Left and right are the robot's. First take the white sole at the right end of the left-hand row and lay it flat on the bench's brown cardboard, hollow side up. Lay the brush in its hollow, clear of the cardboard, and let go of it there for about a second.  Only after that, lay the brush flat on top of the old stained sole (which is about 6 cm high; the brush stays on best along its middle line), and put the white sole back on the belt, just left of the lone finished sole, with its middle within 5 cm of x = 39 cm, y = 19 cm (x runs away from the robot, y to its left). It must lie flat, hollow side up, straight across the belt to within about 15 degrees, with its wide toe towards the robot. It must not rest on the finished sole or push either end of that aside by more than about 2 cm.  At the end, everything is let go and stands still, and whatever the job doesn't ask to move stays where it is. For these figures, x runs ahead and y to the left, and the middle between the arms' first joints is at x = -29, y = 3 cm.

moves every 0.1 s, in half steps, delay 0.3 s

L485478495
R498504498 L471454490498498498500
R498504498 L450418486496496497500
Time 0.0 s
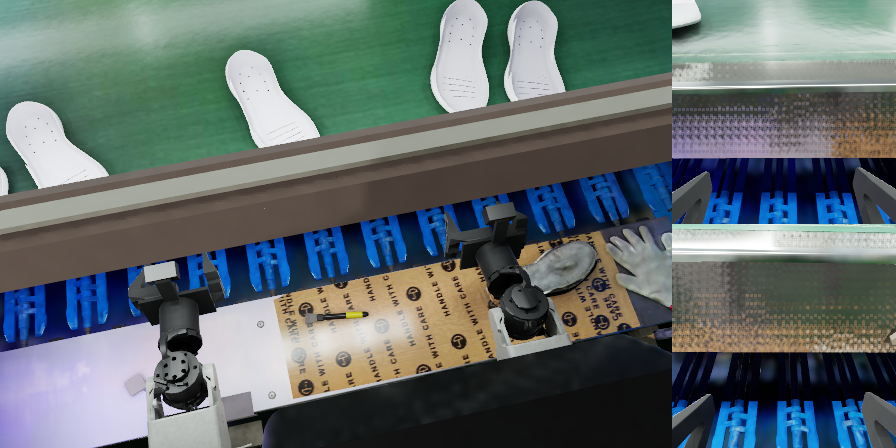C569 R558715338484538591598498518089e583702181 L433709315479534592598504522089e473702161

R500504498 L440392484496498497500
L435384487498498498500
L433388486498498500500
L430414502496498497500
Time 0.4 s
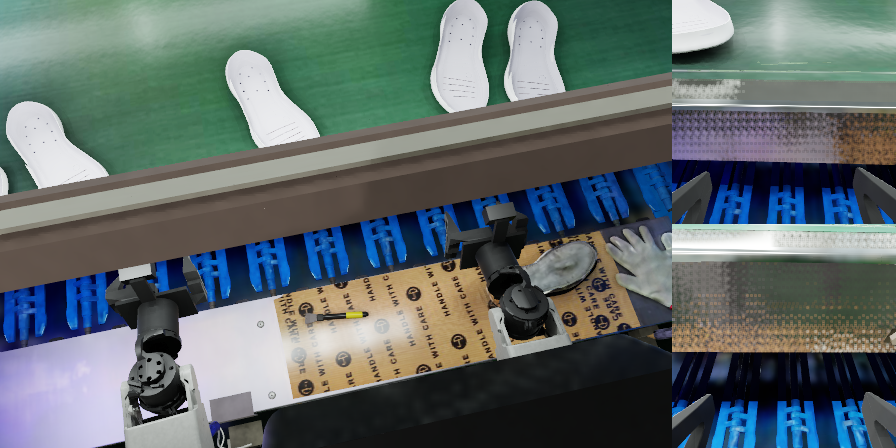C569 R558715338484538591598498518089e583702181 L425701312478538590597501524089e470703163

L419434516496498497500
L403458533496496499500e405508566
L399476543496496501500e377494553
L415488538493496503500
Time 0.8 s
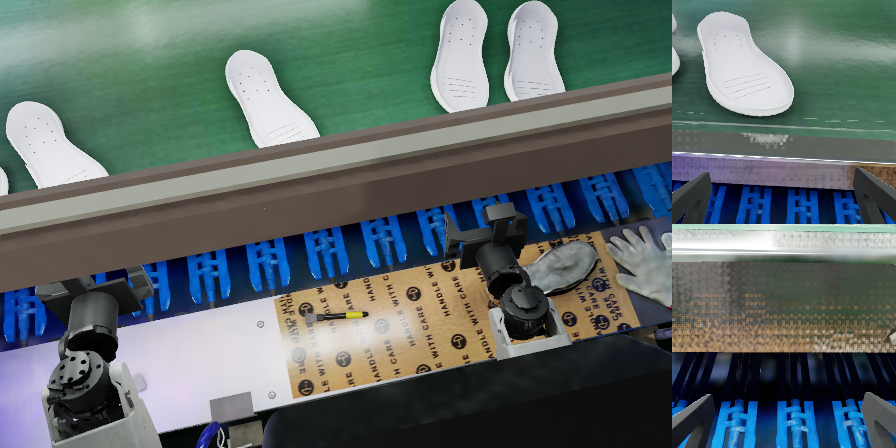C569 R558715338484538591598498518089e583702181 L411682310477542588597499525089e459706171

L429490530495498503500
L462492517
L489496506e479494502
L508502502e491496494
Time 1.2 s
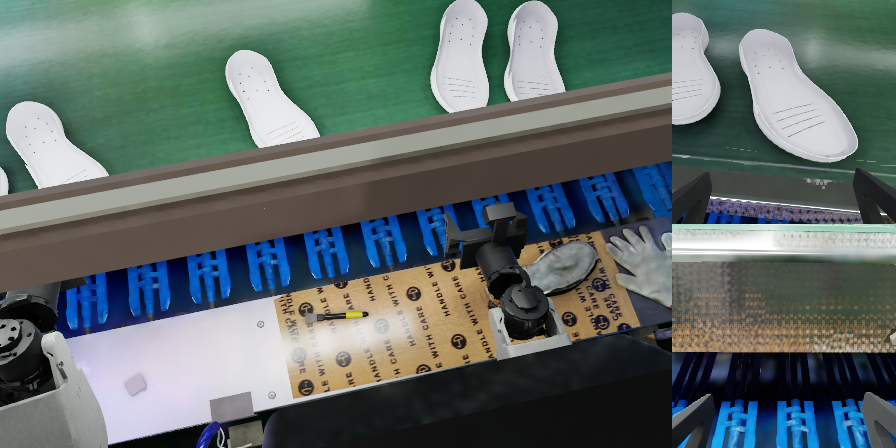C569 R558715338484538591598498518089e583702181 L393678317475545586596499528089e441705180

L508502500
hold
hold
hold
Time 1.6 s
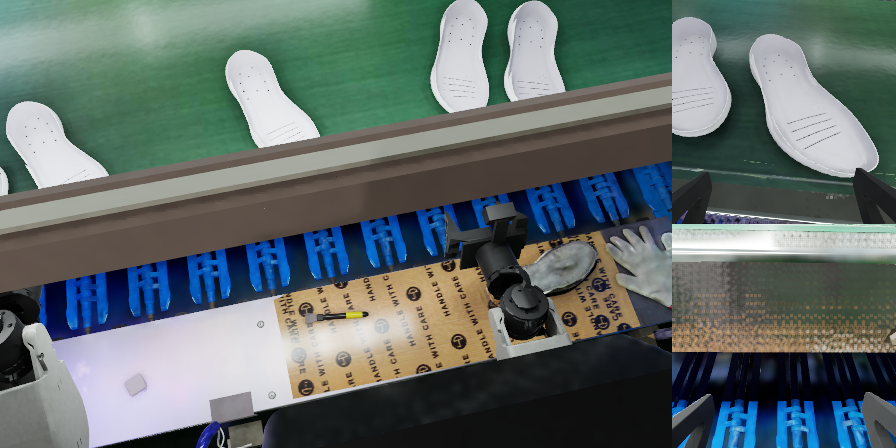C569 R558715338484538591598498518089e583702181 L389678319476545586596499528089e434704182

hold
hold
hold
hold
hold
